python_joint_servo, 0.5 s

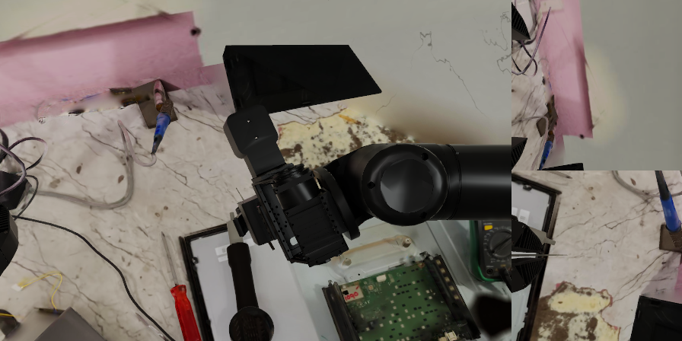R joints -76 -31 86 -108 -130 26 -72, 466 6 87, 48 15 -87, 28 -96 -1, 5. L joints -2 10 28 -147 -2 69 -46, 479 333 235, 94 -25 -25, -26 -96 -1, 94. Camera 158 71 729, 50 -11 -86, -22 -98 0
right.servo_j([-1.321, -0.545, 1.492, -1.889, -2.263, 0.445, -1.258])
right.gripper.move(0.005)
left.servo_j([-0.027, 0.173, 0.487, -2.561, -0.041, 1.198, -0.796])
left.gripper.move(0.094)

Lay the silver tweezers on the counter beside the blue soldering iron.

right.servo_j([-1.447, -0.355, 1.528, -1.485, -2.192, 0.701, -0.962])
right.gripper.move(0.000)
